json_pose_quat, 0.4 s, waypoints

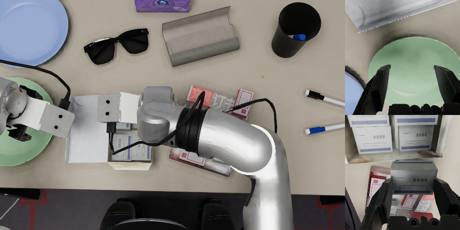R 293 19 92, 16 -1 -99, 99 1 16, 48. L 281 262 80, 1 0 -100, -96 29 -1, 57. Camera 94 -10 905, 24 1 -97, 3 -100 0
{"right": {"position": [0.293, 0.019, 0.092], "rotation": [0.058, 0.702, 0.708, 0.053], "gripper": 0.048}, "left": {"position": [0.281, 0.262, 0.080], "rotation": [0.004, -0.594, 0.804, -0.006], "gripper": 0.057}}

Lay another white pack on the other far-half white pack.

{"right": {"position": [0.300, 0.041, 0.094], "rotation": [0.059, 0.705, 0.705, 0.061], "gripper": 0.038}, "left": {"position": [0.277, 0.273, 0.078], "rotation": [-0.002, -0.593, 0.805, -0.002]}}
